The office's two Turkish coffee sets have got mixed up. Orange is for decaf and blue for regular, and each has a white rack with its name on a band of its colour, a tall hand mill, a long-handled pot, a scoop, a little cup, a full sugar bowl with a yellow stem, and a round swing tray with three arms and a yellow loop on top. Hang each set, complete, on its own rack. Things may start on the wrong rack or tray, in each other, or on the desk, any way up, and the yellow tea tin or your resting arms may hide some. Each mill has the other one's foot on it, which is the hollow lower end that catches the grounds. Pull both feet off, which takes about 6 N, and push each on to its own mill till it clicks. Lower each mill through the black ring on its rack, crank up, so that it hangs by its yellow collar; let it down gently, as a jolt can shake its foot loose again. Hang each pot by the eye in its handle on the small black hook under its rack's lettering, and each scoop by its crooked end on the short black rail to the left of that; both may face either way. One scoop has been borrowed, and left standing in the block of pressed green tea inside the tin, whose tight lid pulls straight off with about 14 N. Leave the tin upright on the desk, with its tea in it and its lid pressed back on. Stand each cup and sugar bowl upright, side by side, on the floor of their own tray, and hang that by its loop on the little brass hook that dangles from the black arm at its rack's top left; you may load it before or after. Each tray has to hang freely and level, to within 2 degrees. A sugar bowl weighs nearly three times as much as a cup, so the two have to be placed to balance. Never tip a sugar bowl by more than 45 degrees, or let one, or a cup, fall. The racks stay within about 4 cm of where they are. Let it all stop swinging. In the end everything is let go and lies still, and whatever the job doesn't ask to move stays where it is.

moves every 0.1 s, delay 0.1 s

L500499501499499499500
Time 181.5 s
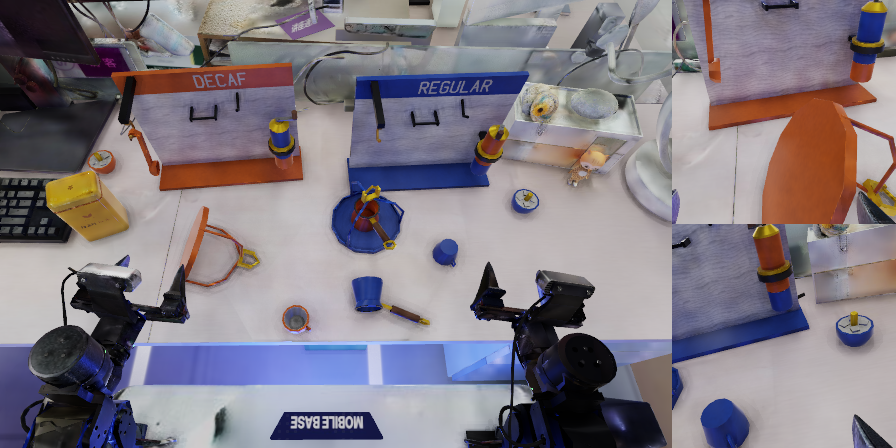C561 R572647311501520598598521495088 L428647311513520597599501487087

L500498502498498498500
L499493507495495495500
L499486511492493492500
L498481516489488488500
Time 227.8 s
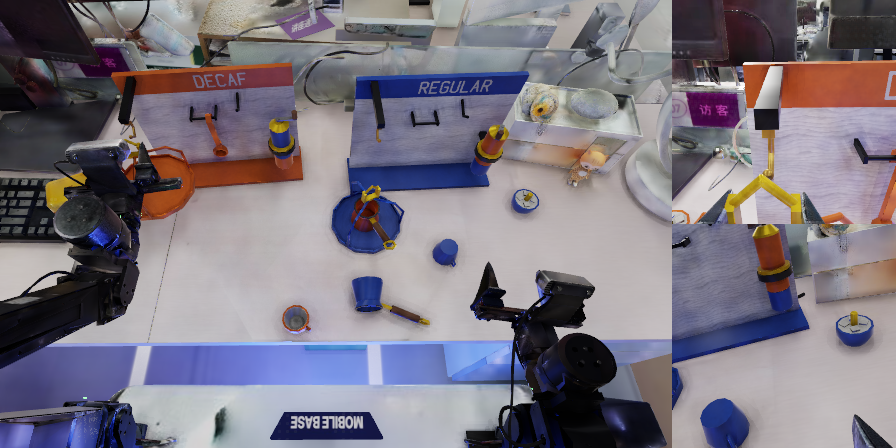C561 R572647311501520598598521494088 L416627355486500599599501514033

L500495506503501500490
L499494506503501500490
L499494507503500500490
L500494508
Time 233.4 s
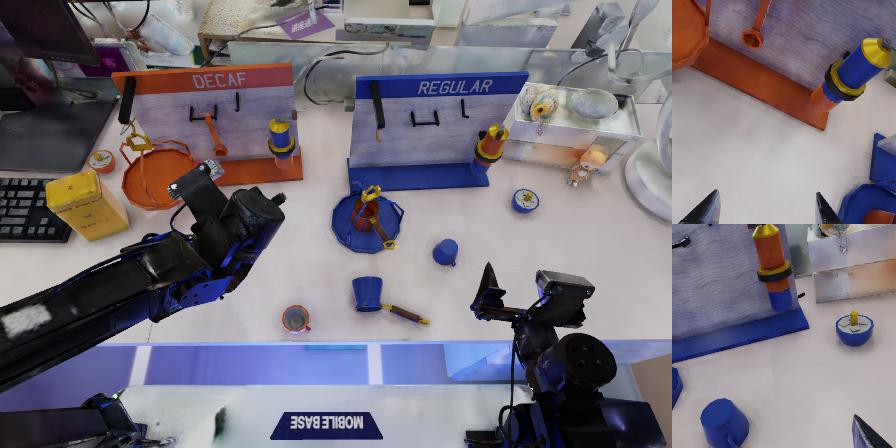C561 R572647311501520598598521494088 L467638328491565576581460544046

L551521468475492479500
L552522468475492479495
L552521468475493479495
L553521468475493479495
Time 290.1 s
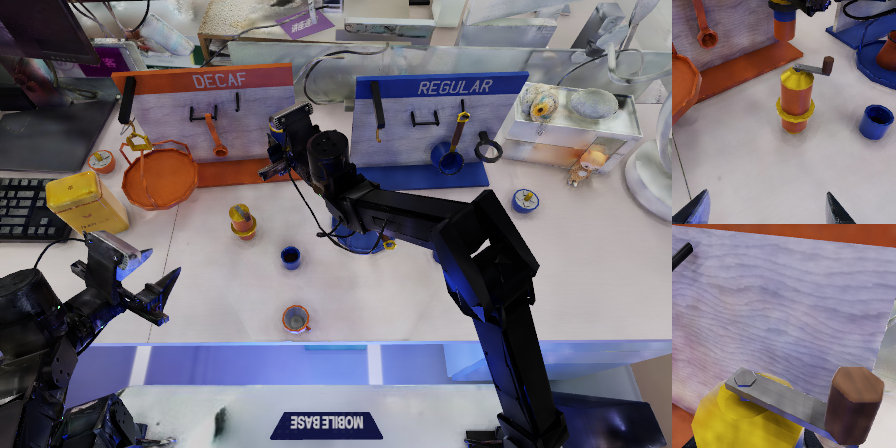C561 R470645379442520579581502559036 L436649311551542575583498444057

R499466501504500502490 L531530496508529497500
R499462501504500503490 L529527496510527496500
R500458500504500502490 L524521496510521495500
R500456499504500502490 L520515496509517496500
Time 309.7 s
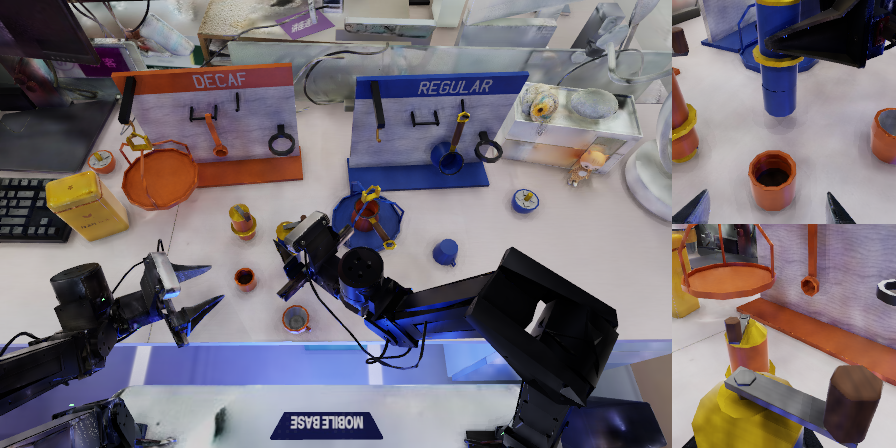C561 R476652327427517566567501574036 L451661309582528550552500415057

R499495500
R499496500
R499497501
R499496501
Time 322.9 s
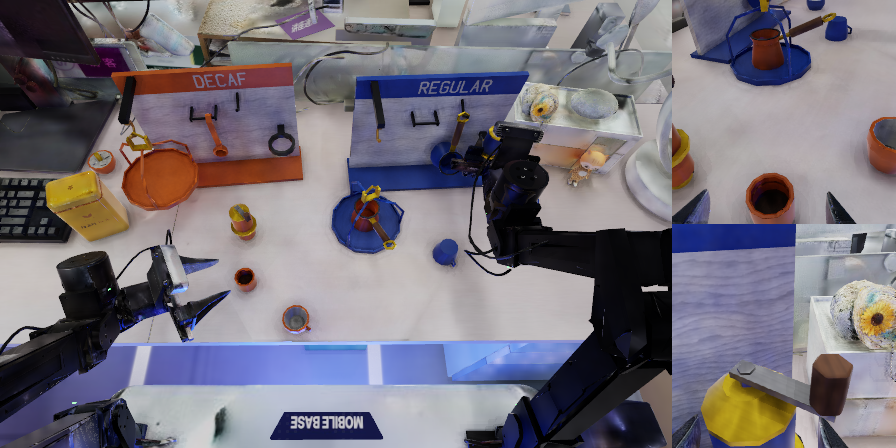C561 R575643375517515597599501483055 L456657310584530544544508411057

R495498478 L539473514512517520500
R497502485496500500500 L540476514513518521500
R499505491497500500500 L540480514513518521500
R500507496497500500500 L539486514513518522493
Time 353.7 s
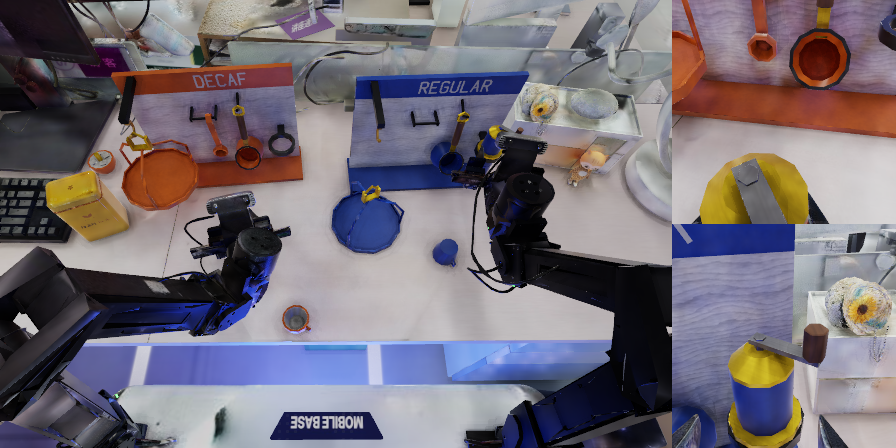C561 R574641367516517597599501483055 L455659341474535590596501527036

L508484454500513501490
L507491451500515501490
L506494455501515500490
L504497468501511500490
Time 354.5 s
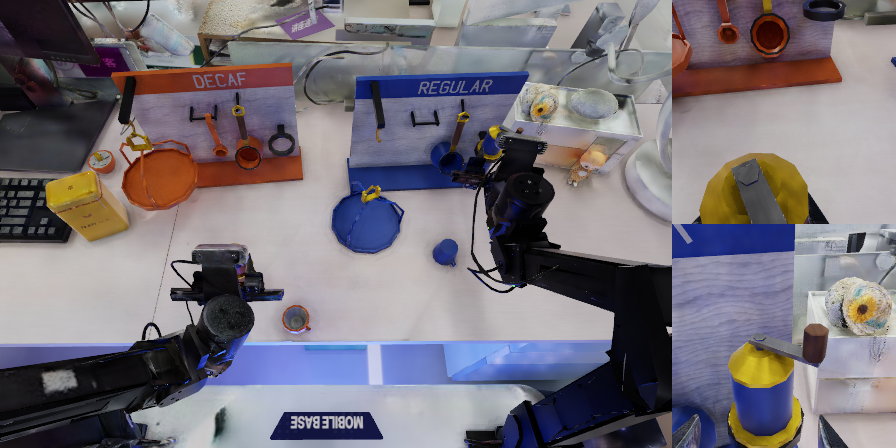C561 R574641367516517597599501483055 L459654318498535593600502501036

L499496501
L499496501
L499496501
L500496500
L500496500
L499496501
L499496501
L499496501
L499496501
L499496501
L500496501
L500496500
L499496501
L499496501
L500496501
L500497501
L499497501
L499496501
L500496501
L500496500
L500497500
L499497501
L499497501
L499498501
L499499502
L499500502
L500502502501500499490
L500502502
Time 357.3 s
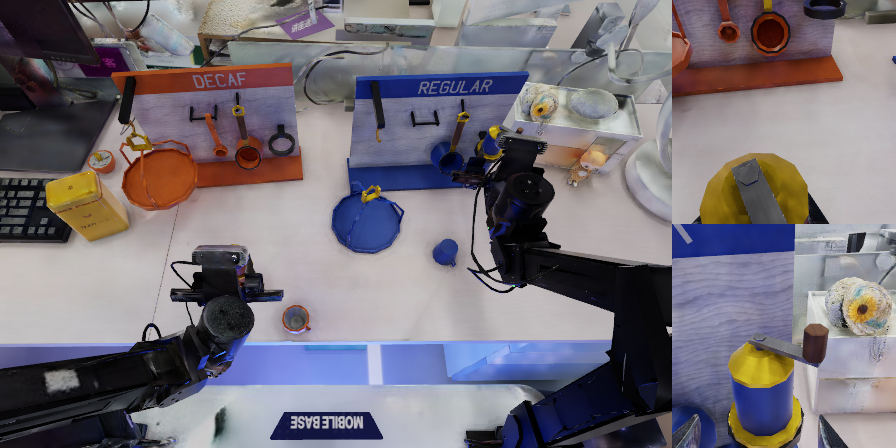C561 R574641367516517597599501483055 L458655318498535594600503501036

L501503502
L501503502
L501504501500501499490
L500505500
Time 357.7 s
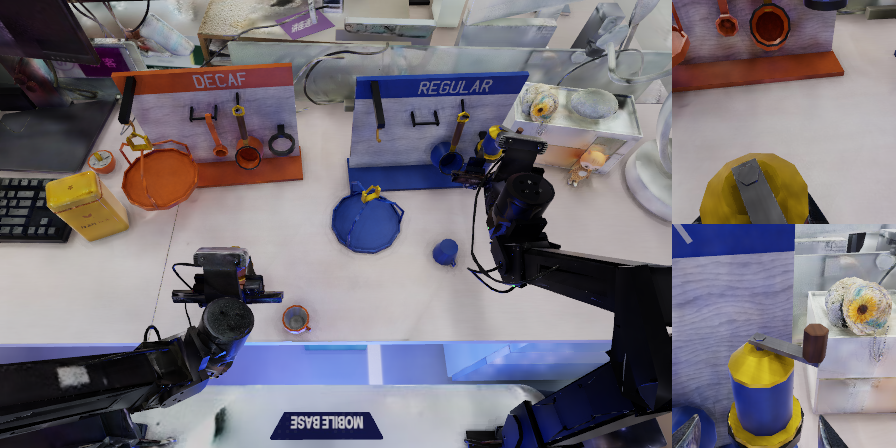C561 R574641367516517597599501483055 L458657318498535594600503501036

L499509498499501502490
L499513497497501503490
L498513496496502504490
L498515496496502504490
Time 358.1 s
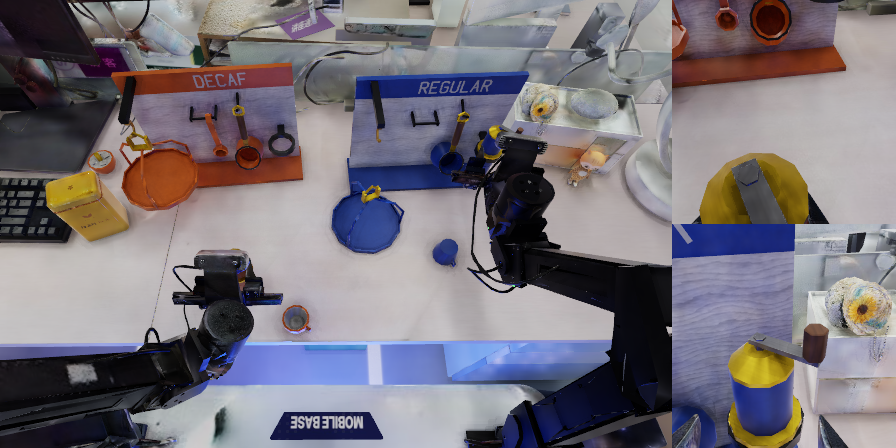C561 R574641367516517597599501483055 L458659318498536593600503501036

L498517495495503505490
L498519494494503506490
L498517494494503506490
L499515495495503505490
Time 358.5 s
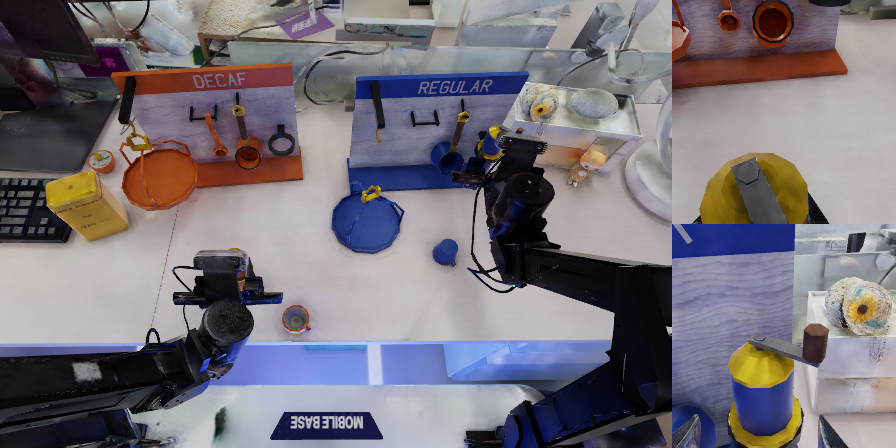C561 R574641367516517597599501483055 L458659318498534594600502502036

L500509497497502503490
L502502499498502501490
L502496499499502500490
L502489500499501499490
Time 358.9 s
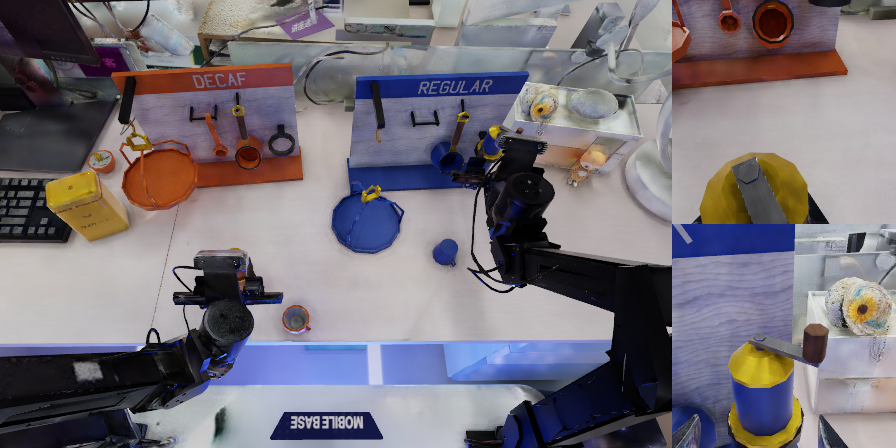C561 R574641367516517597599501483055 L458659318498535594600503501036

L502483501
L502479502
L501485501
L500489500
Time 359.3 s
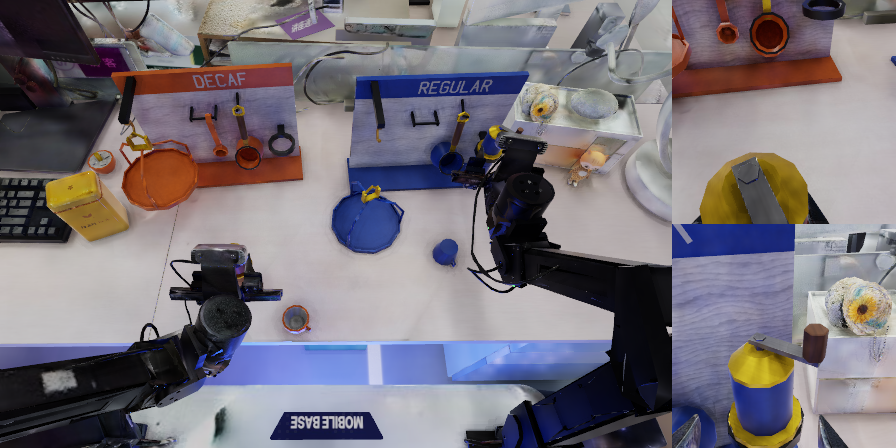C561 R574641367516517597599501483055 L458654318499535593600503500036

L501493500
L501495501
L501495502
L501495502
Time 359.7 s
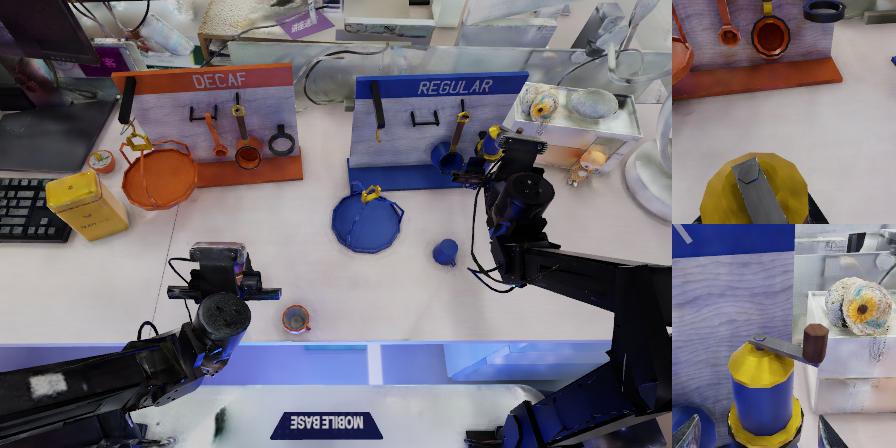C561 R574641367516517597599501483055 L458653318499536593600503500036

L501495501
L501495501
L501495501
L501495502
L501495502
L502495501
L502495501
L501495502
L501495502
L501495501
L501495501
L501495502
L501496502
L502495501
L502495501
L501495502
L501495502
L502495501
L502495501
L501495502
L501496502
L502492504
L503488507
L505478518502501499490
L507470528502502499490
L511463540502504499490
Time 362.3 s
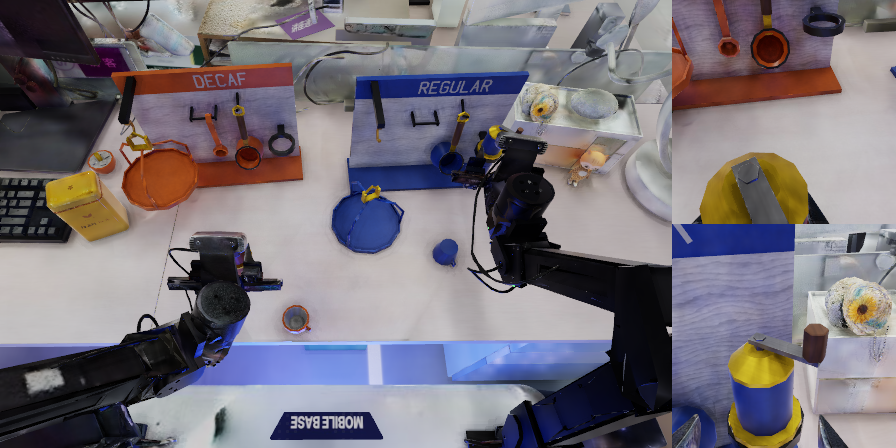C561 R574641367516517597599501483055 L459648322499536593600502500036

L514462547502505500490
L515464553501505500490
L516466555501506500490
L516470556501506500490
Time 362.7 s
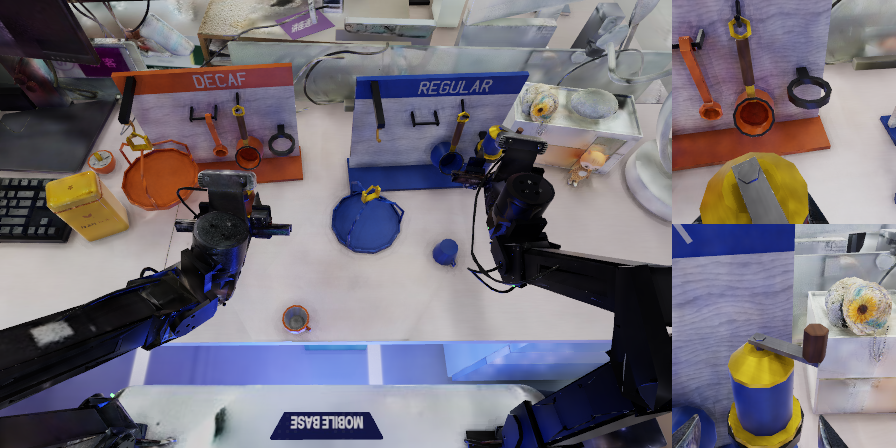C561 R574641367516517597599501483055 L464635344503535593600502496036

L517471557501506500490
L518474558501506499490
L517475559502506499490
L515482552502506499490
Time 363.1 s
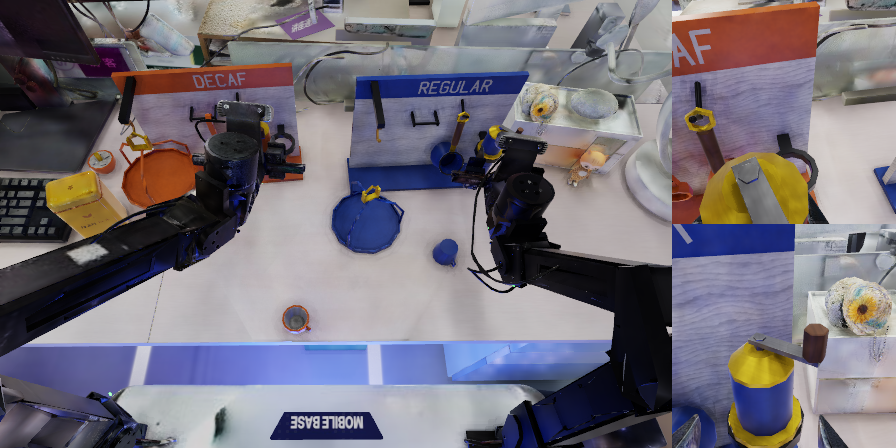C561 R574641367516517597599501483055 L469628363508536593600502491036

L514487546502505499490
L511491530502504499490
L508493518503503499490
L504491508503502499490
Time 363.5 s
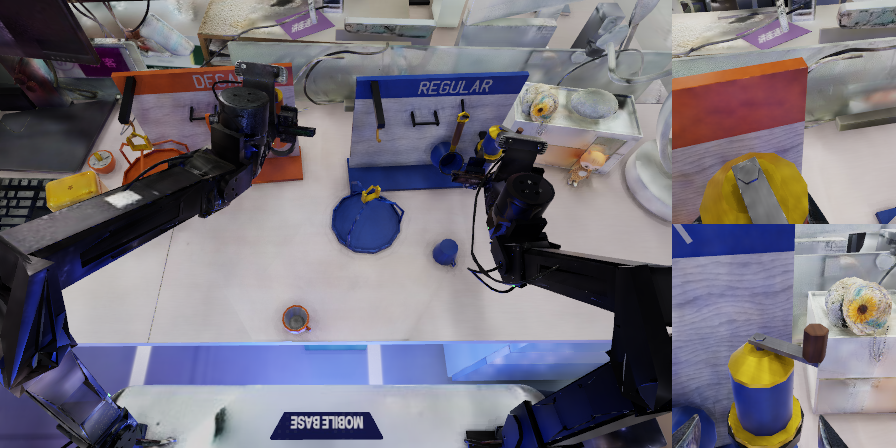C561 R574641367516517597599501483055 L473628378512537592599502487036

L502489505503501498490
L502486503504501498490
L502487503504501498490
L502488503503501498490
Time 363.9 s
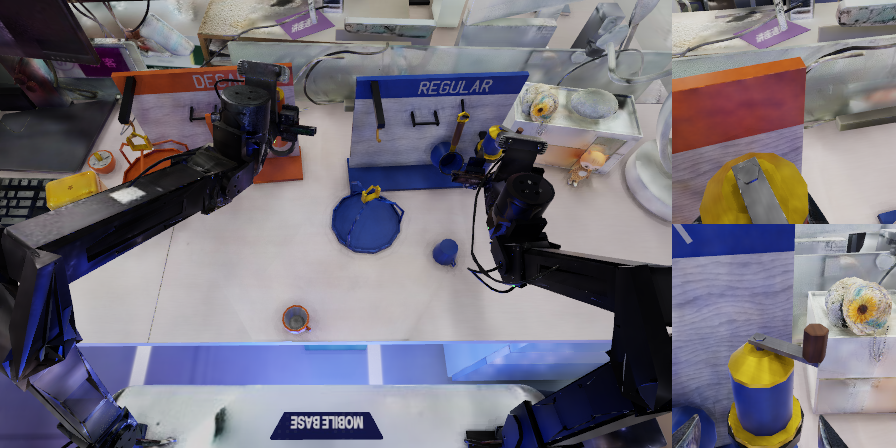C561 R574641367516517597599501483055 L473628379512537592599503486036

L502488502503501498490
L502488502503501498490
L502488502503501498490
L502488502503501498490
L502488502504501498490
L502488502503500498490
L501489502503500498490
L501490502503500498490
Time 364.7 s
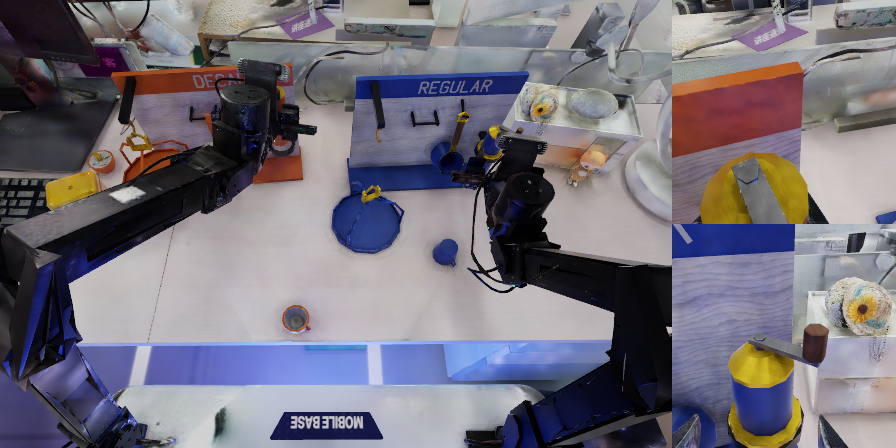C561 R574641367516517597599501483055 L473628380513537592599503485036

L501491501
L501491501503500499490
L501491501
L501491501503500498490
L501491501
L501491501
L501492501
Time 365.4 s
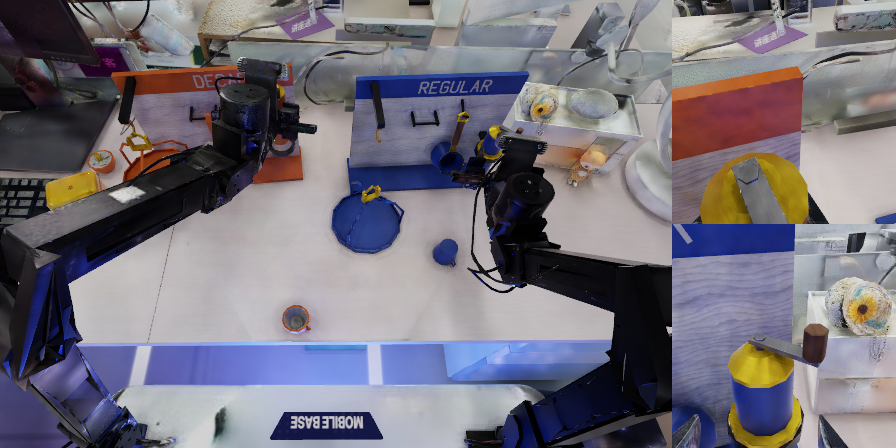C561 R574641367516517597599501483055 L473627380513536592599502485036

L501492501
L501493501
L500495500
L500496500
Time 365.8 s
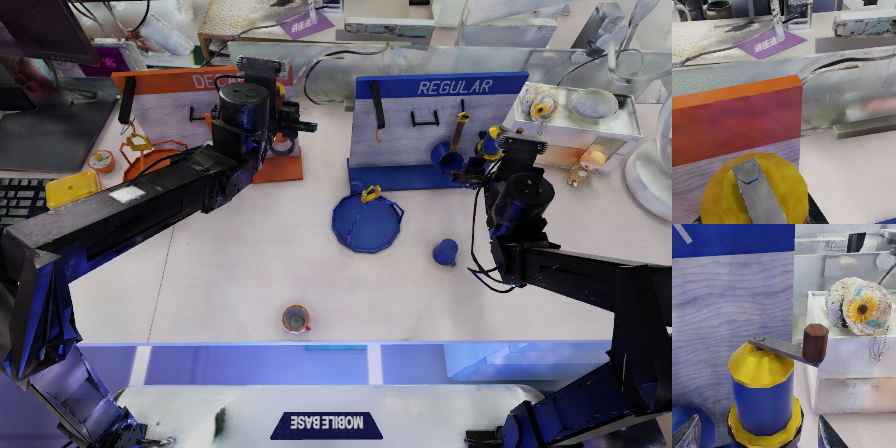C561 R574641367516517597599501483055 L474626380513535593599502486036

L500497500
L500498500
L500500499
L500503499
L500505498
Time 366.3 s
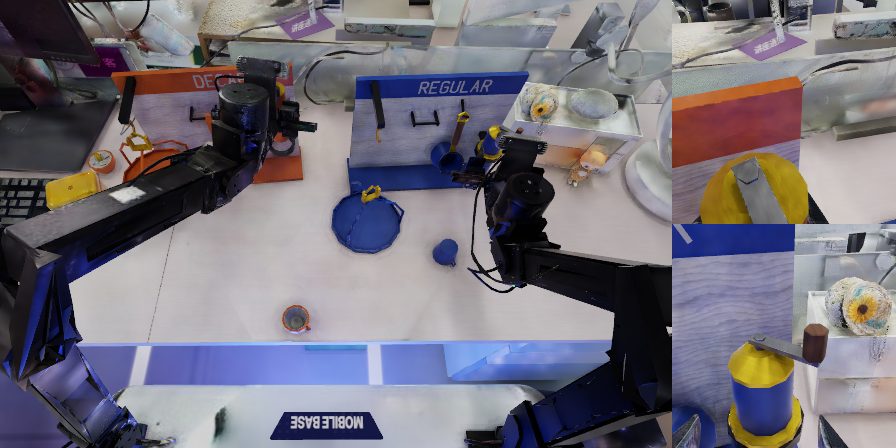C561 R574641367516517597599501483055 L474627380513534593599502486036

L500503499
L500504499
L500505499
L500505499
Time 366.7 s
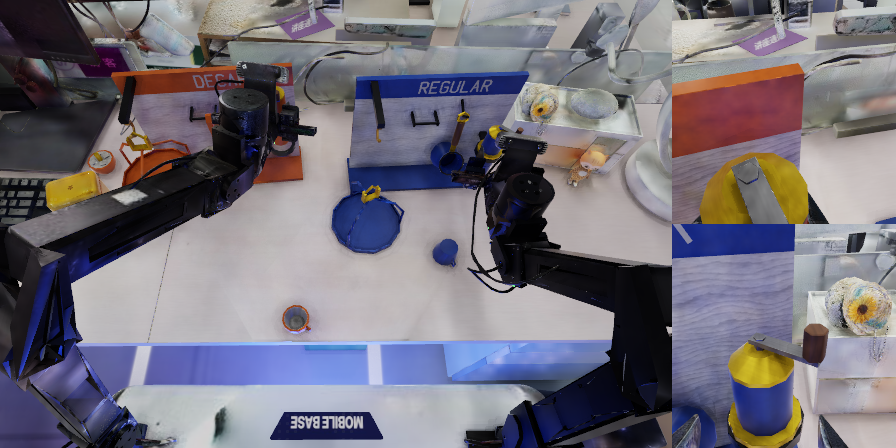C561 R574641367516517597599501483055 L473628380513534593599502486036

L500506500
L500507500
L501508500
L501509501
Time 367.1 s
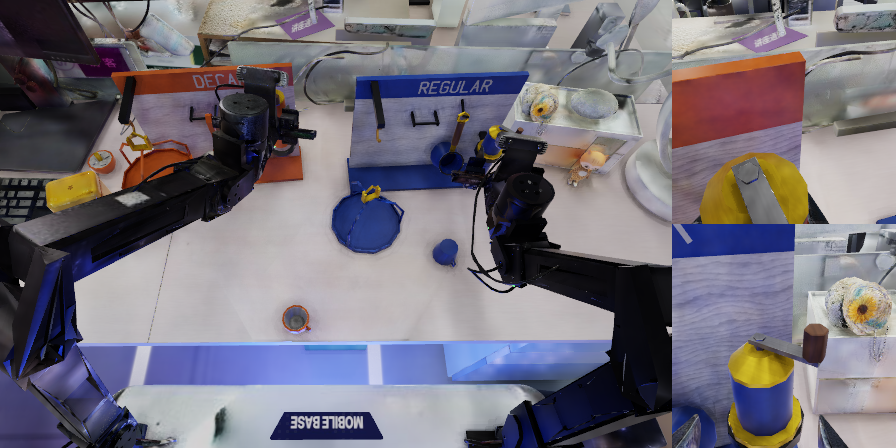C561 R574641367516517597599501483055 L473630379513534593599501486036

L500509501
L500508500
L500509500
L500510500
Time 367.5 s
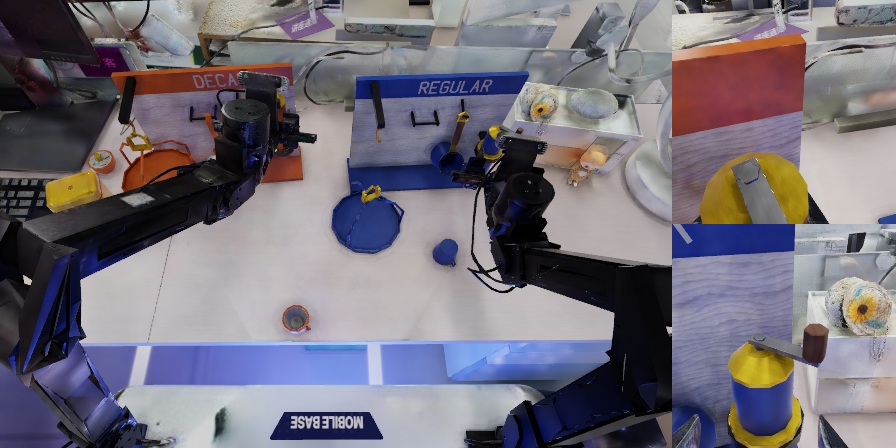C561 R574641367516517597599501483055 L473632380513533593599501486036

L501510500
L501510500
L501510500
L500509500
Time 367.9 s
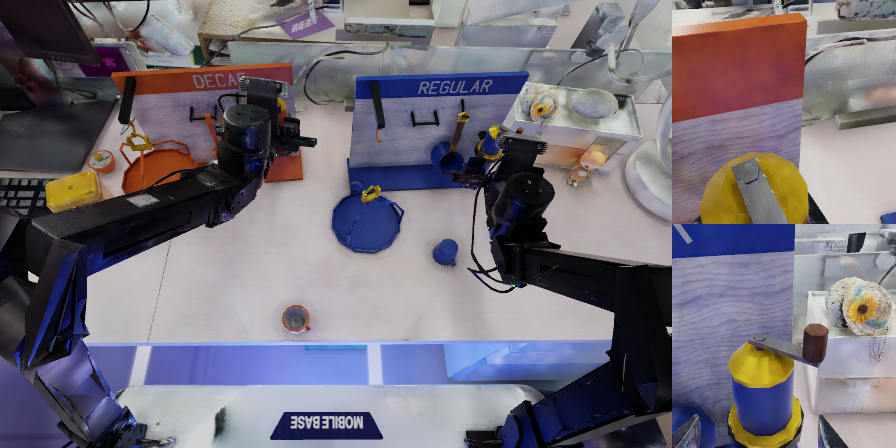C561 R574641367516517597599501483055 L473635380513533593599501486036

L500509500
L501510500
L501510500
L500510500
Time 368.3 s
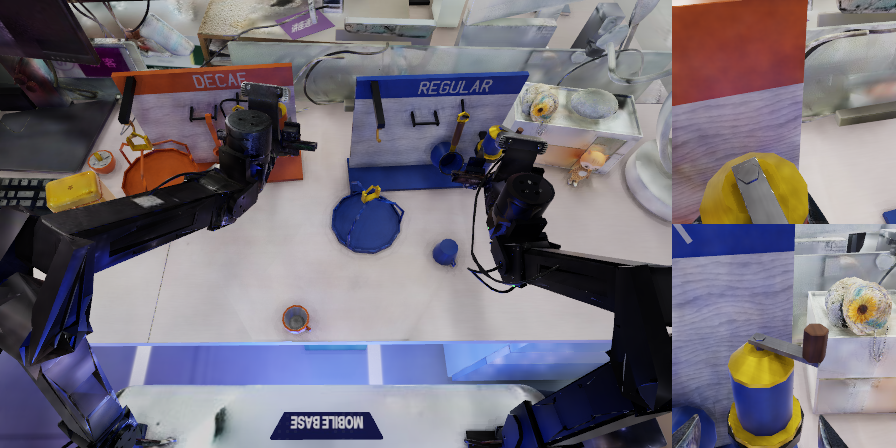C561 R574641367516517597599501483055 L473637380513533593599501486036

L500510500
L501509500
L501509500
L500510500
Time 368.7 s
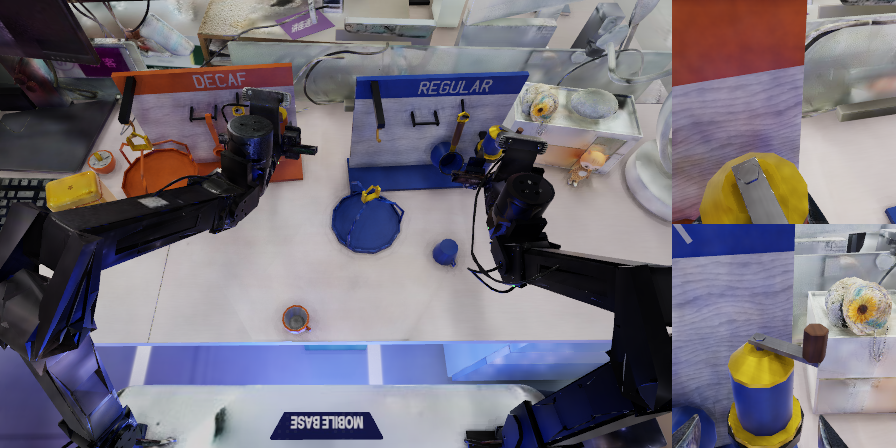C561 R574641367516517597599501483055 L473640380513533593599501486036

L500510500
L500510500
L500511500
L500510499
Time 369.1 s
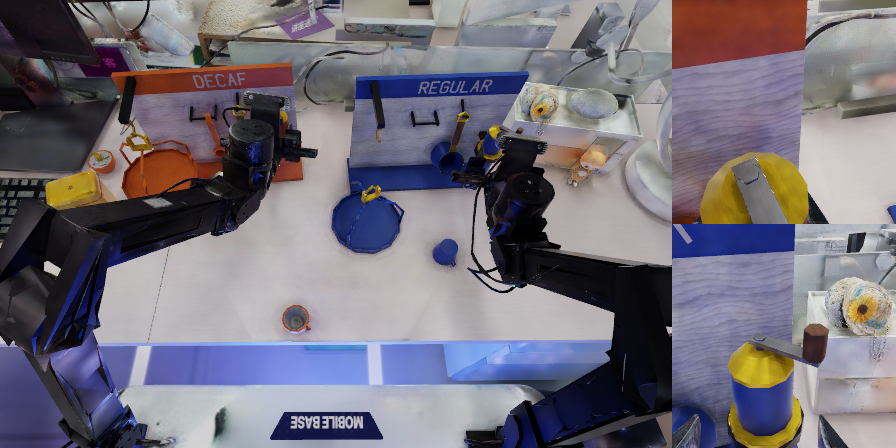C561 R574641367516517597599501483055 L473642380513533593599501486036

L500510499498501501490
L500511500
L500512500
L500510499
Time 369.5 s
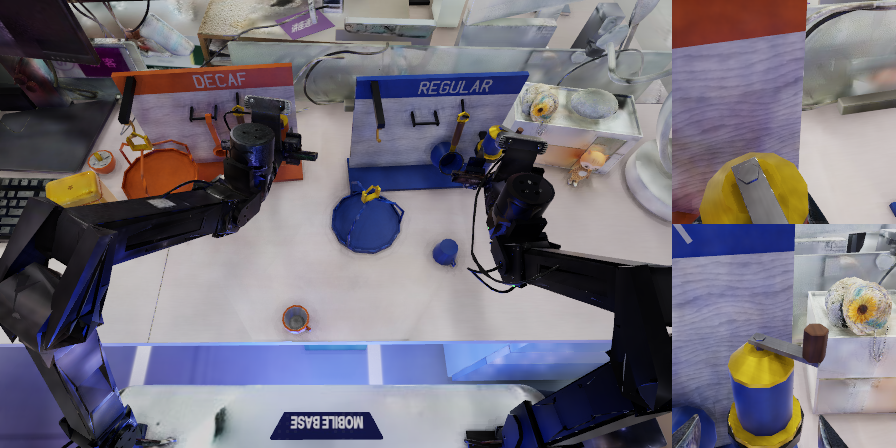C561 R574641367516517597599501483055 L474644380513534593599501486036

L500508499
L500507499
L500507499
L500505499
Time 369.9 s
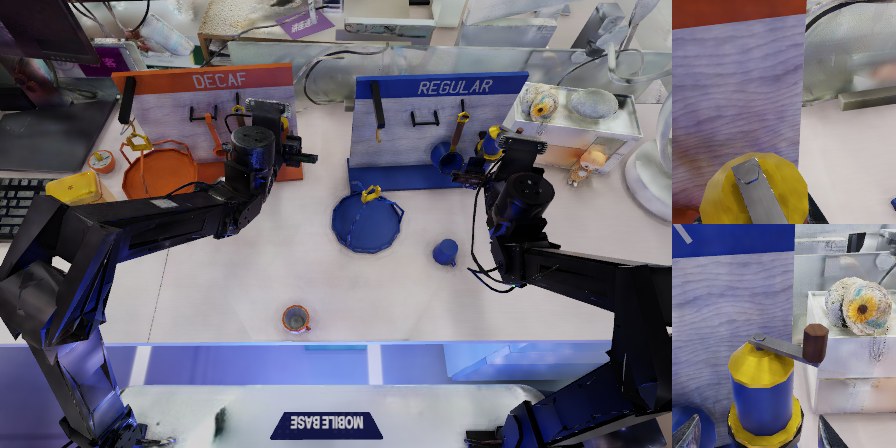C561 R574641367516517597599501483055 L474646380513534593599501485036

L500505499
L500505499
L500505499
L500505499
L500505499
L500504499
L500504500
L500504499
L500503499
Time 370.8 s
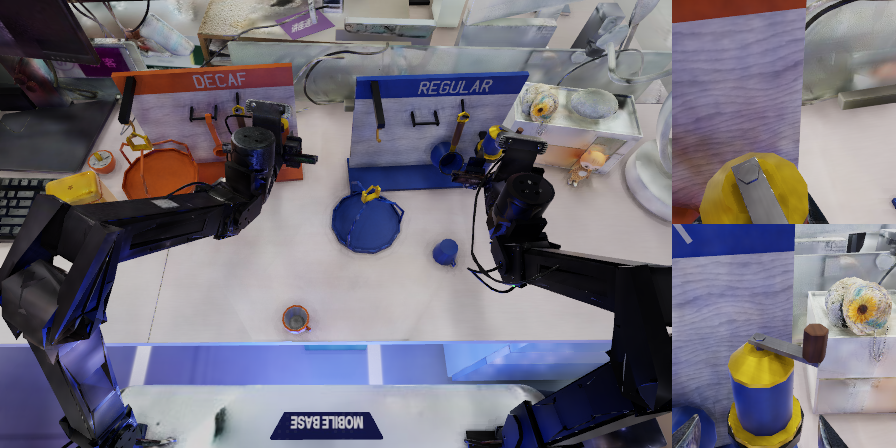C561 R574641367516517597599501483055 L474646380513534593599501485036

hold
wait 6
R502503496499501500500
R505506491499502500500
R514516476498505501500 L500502500
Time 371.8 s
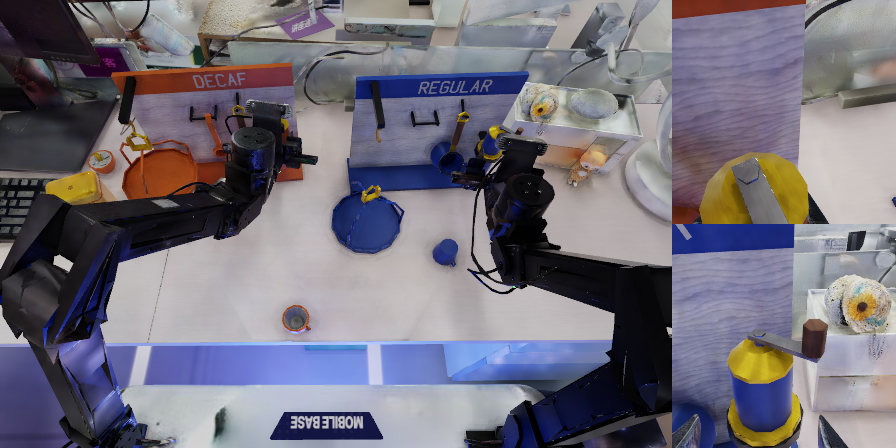C561 R574642366517518597599501483055 L474646380513534593599501485036

R522522465497508501500 L500503500
R532530463496512502487 L500503500
R537534467496515503487 L500503500
R537534480496515503482 L500504500
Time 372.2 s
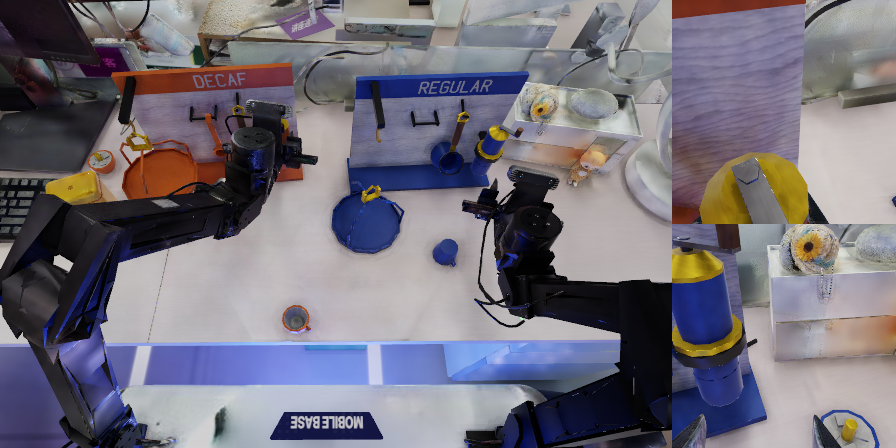C561 R583652354527524593596501472046 L474646380514534593599501485036

R534531492496514502489 L500504500
R522519499497509502493 L500503500
R513509502499506501500 L500502500
R505503502 L500502500500500500507
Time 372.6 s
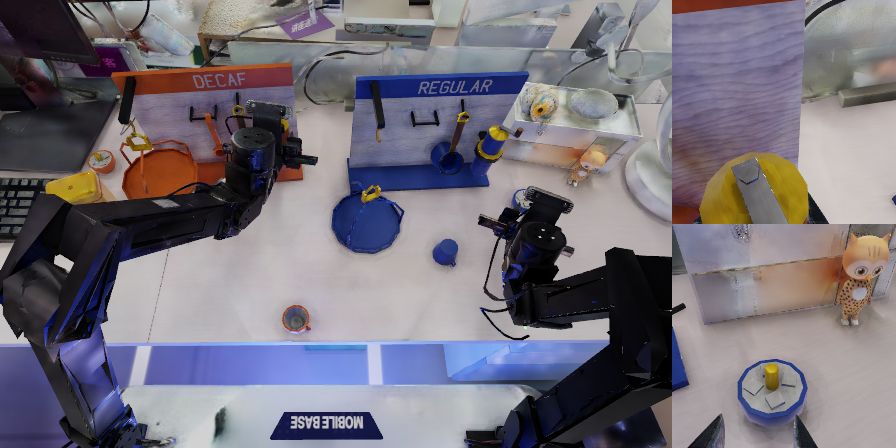C561 R594663350540530587591500458031 L474647380514534593599501485036

R502503500 L500502500
L500502500
L500502500
L500502501
